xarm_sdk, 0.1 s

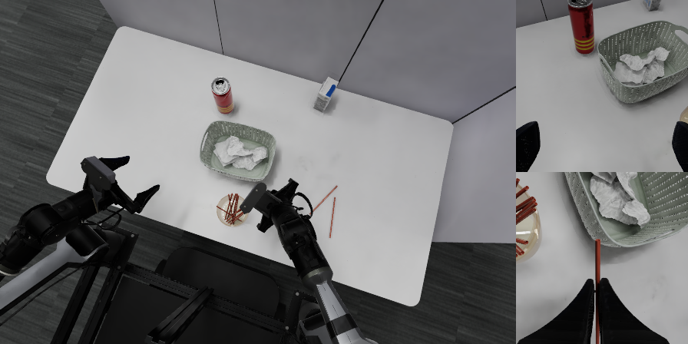R 262 -90 155, 38 35 -86, 91 -28 30, 2. L 198 222 227, 72 -31 -62, -39 -92 1, 99. Camera 147 -100 945, 20 7 -98, 32 -95 0
right.set_servo_cartesian([262.4, -90.1, 155.3, 160.9, -25.2, 81.2])
right.set_gripper_position(16)
left.set_servo_cartesian([198.0, 222.1, 226.8, 178.8, -51.5, -22.0])
left.set_gripper_position(844)

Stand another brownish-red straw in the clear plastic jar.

right.set_servo_cartesian([256.6, -48.2, 182.9, 159.6, -36.8, 79.5])
right.set_gripper_position(0)
left.set_servo_cartesian([198.1, 222.2, 226.7, 178.8, -51.5, -22.0])
left.set_gripper_position(848)
